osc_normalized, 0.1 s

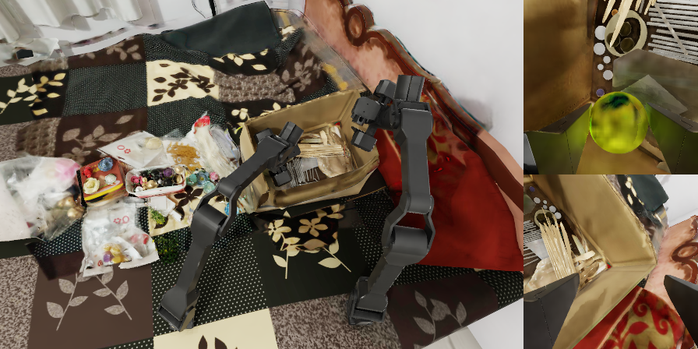R 486 -275 311, 73 25 -64, 67 -42 61, 83. L 482 -13 105, 55 9 -83, -75 -38 -54, 50. Camera -129 18 975, 53 0 -85, -2 -100 -1

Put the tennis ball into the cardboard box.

[0.000, 0.000, 0.000, 0.000, 0.000, 0.000, -0.91, 0.000, 0.000, 0.007, 0.001, 0.014, 0.018, -0.04]
